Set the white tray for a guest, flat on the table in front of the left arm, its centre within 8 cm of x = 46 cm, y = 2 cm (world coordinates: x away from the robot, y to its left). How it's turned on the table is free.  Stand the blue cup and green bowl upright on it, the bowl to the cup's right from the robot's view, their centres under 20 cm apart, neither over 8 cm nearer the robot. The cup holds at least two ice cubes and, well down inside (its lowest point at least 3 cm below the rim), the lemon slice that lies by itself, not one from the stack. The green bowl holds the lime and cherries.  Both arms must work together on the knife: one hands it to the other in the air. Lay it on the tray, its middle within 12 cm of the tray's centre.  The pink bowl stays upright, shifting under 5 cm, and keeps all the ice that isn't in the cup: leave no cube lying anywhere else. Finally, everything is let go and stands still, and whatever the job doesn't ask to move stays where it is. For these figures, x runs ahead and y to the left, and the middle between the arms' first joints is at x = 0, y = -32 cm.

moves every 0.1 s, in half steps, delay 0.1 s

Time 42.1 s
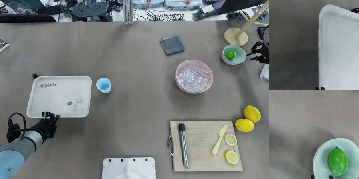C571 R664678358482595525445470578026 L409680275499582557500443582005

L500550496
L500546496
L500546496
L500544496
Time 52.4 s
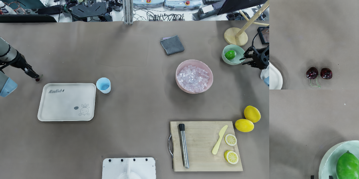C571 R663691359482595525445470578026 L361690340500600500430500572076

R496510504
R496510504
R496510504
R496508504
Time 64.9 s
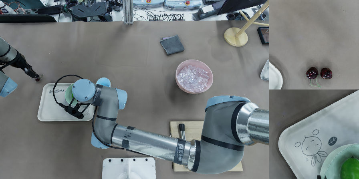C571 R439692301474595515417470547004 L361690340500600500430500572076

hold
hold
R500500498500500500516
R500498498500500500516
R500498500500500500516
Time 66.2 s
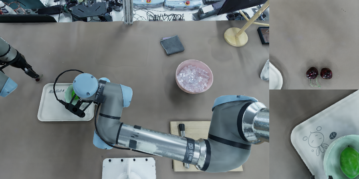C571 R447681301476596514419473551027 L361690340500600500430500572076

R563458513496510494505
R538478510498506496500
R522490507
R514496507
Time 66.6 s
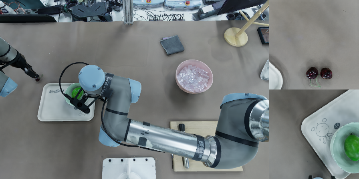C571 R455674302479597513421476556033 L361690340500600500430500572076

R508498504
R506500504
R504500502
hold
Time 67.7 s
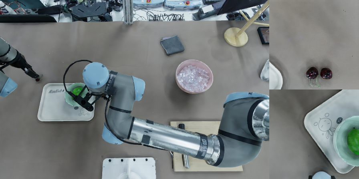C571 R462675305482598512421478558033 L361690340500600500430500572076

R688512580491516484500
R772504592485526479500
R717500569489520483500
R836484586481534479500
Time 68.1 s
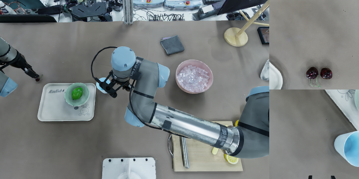C571 R490677317491599509425488565033 L361690340500600500430500572076

R771482562485528483500
R706484543489522487500
R772464536485532485500
R711470523487526489500
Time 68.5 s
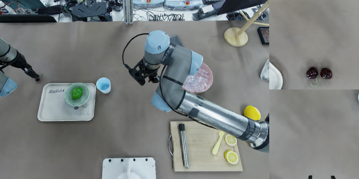C571 R523676326499600503433497574033 L361690340500600500430500572076

R788450515483538489500
R722458508486530491500
R743446495484536493500
R703450487486530495500
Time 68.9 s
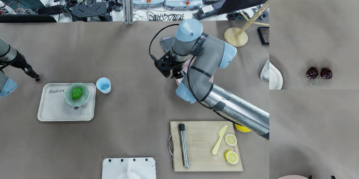C571 R553671328504600496443505582033 L361690340500600500430500572076

R649462486490524495500
R595474489494516498500
R550486493496508498500
R524492495
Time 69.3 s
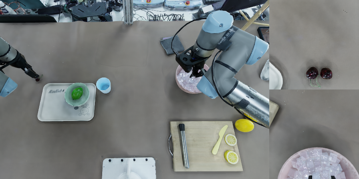C571 R573666327505600491452510587033 L361690340500600500430500572076

R510496499
R504498500
hold
hold
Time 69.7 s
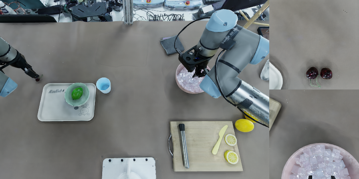C571 R575665327505599491454511588033 L361690340500600500430500572076

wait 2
R492510496
R486520493
R481530489
R483530489
R481534487
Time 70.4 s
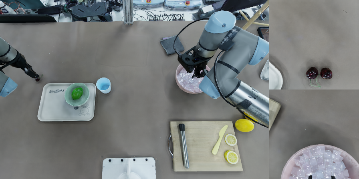C571 R574667326505599491453511588033 L361690340500600500430500572076

R481536487
R479538485500502500500
R481534487
R483536487
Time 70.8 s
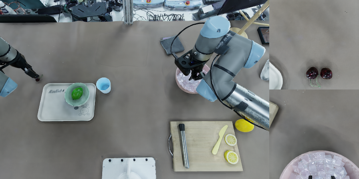C571 R572671325505599491454511588033 L361690340500600500430500572076

R485534487
R485534489
R487534489
R489532489
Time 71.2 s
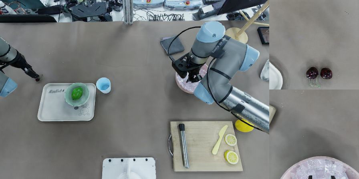C571 R570675323505599491454511588033 L361690340500600500430500572076

R490530491
R492528492
R494526494
R496524494
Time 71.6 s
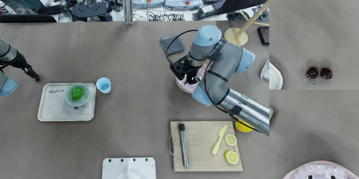C571 R569678323505599491454511588033 L361690340500600500430500572076

R498522494
R498520494
R500518496
R500516496
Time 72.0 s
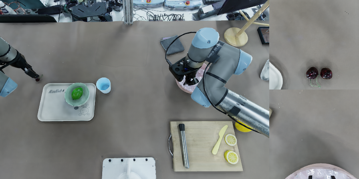C571 R568680322505599491454511588033 L361690340500600500430500572076

R500516496
R500514496
R502514496
R502514496
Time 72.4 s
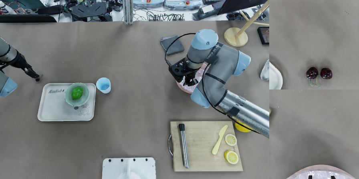C571 R568681322505599491454511588033 L361690340500600500430500572076

R502514496
R502512496
R502512496
R500512498
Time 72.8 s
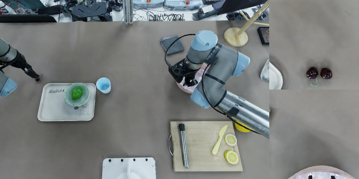C571 R568683322505599491454511588033 L361690340500600500430500572076

R500512498
R500512498
R500512498
R500512496
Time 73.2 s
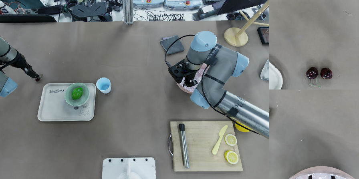C571 R568684322505599491454511588033 L361690340500600500430500572076

R500510496
R500508496
R502506498
R502506498500500500467
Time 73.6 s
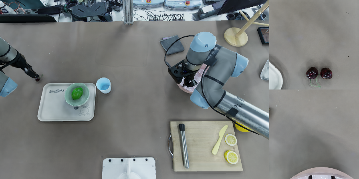C571 R568684322505599491454511588033 L361690340500600500430500572076

R500504498500500500467
R500504498500500500467
hold
R500502498500502500477
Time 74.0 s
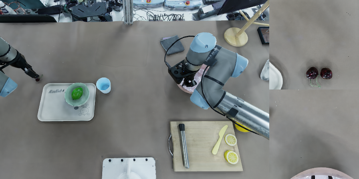C571 R568685321505599491454510588022 L361690340500600500430500572076

R502500498500502500480
R502500498500500500480
R502498498500500500480
hold
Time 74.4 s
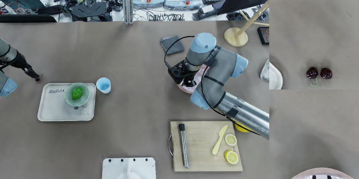C571 R568685321505599491454510588020 L361690340500600500430500572076

R500478500
R500456502
R494430504
R488408505
R454398506502512500490
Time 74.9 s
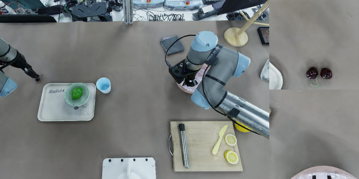C571 R568681321505599491454511588020 L361690340500600500430500572076

R420394502504524500490
R402400501504532500490
R392408498506536500490
R416432500504528502490
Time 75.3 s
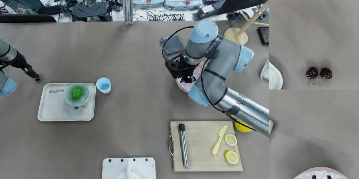C571 R561670321505600491462510592020 L361690340500600500430500572076

R440454499502518502490
R464472498502510502490
R480484499
R488490499
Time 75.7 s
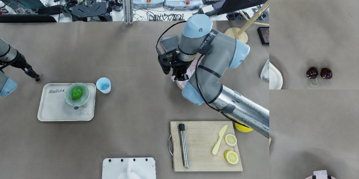C571 R553664321503600492470509595020 L361690340500600500430500572076

R492492500
R494494500
R496496500
hold
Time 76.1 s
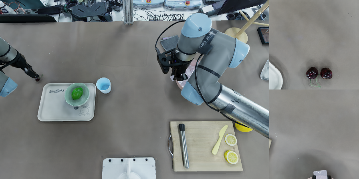C571 R552663321503600492471508595020 L361690340500600500430500572076

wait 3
R494504502500502498490
R472512509500508498490
R437524517502516498490
R395538525504524496490
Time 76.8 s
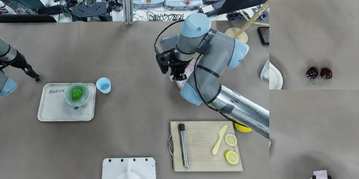C571 R550663321503600493472508596020 L361690340500600500430500572076

R350548528506534496490
R308554526506542496490
R275556520508548498490
R247554511508554498490
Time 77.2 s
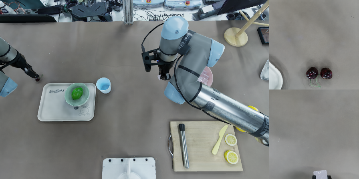C571 R534668324504600494484506599020 L361690340500600500430500572076

R300540504506542500490
R292534493506544500490
R287528483506546502490
R273522472506548502490
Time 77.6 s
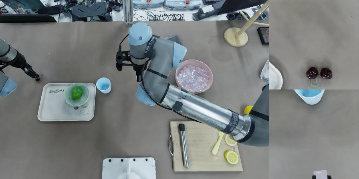C571 R507674325503600496504503600020 L361690340500600500430500572076

R270516464506550502490
R286510459506546504490
R318504460506540504490
R366500467504530502490
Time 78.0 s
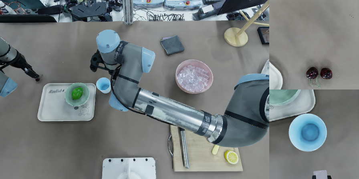C571 R480676321501600498524501597020 L361690340500600500430500572076

R413500477502520502490
R451500487502510500490
R474500493
R488500497
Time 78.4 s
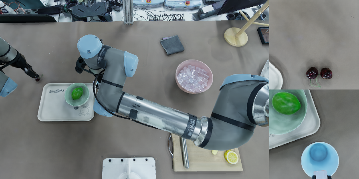C571 R468676318500600500533500594020 L361690340500600500430500572076

R494500500
hold
hold
hold
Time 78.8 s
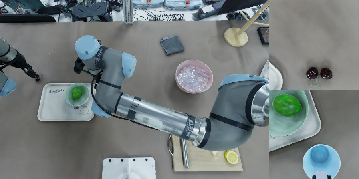C571 R467676318500600500533500594020 L361690340500600500430500572076

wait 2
R492508504
R486518507
R478524509
R476530509
R478532509
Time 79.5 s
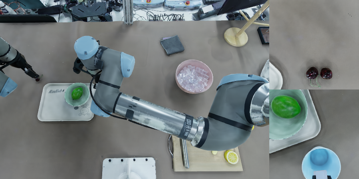C571 R465677319500600500533500594020 L361690340500600500430500572076

R480534509
R486526507
R490526505
R494526504
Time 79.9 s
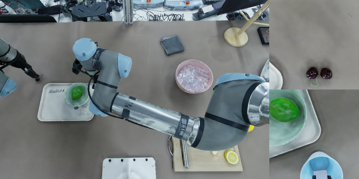C571 R463681320500600500533500594020 L361690340500600500430500572076

R496526502
R496524500
R498522500
R498522500
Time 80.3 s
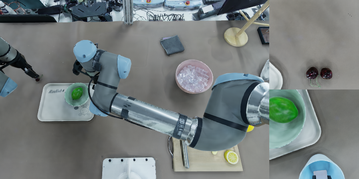C571 R462684320500600500533500594020 L361690340500600500430500572076

R498520500
R498518500
R500516500
R500514500
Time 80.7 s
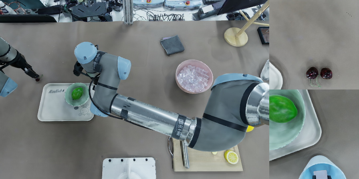C571 R462687320500600500533500594020 L361690340500600500430500572076

R500512500
R500512500
R500510500
R500510500
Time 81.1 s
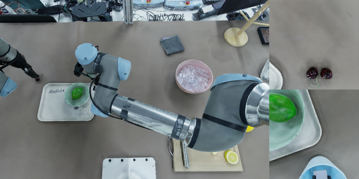C571 R462688320500600500533500594020 L361690340500600500430500572076

R500510500
R500508500
R500508500
R500508500
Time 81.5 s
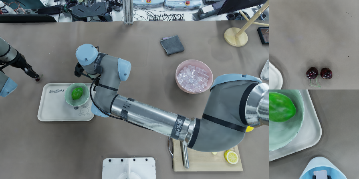C571 R462690320500600500533500594020 L361690340500600500430500572076

R500508498
R500508498
R500508498
R500508500
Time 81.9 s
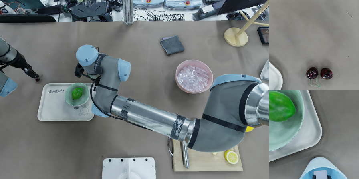C571 R462690320500600500533500594020 L361690340500600500430500572076

R500508500
R500508500
R500506500
hold
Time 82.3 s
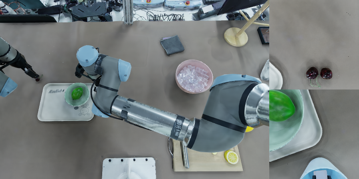C571 R462691320500600500533500594020 L361690340500600500430500572076

hold
hold
hold
hold
R500498500500500500514
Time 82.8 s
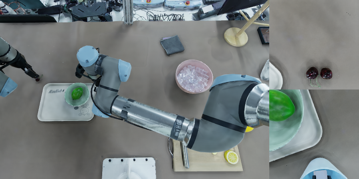C571 R462692320500600500533500594020 L361690340500600500430500572076

R500498500500500500507
R500470500500500500507
R500442500500500500507
R528412499500508500507
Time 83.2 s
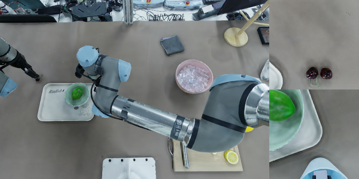C571 R462691320500600500533500594025 L361690340500600500430500572076

R562392503500518500500
R600390503500528500500
R628392503500534500500
R646396502500540500500
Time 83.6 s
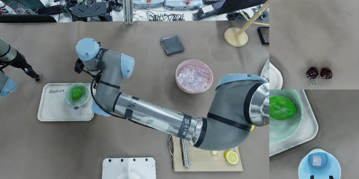C571 R467679320500600500539500592027 L361690340500600500430500572076

R618424502500532500500
R622426502500532500500
R612434502500530500500
R610434502500530500500
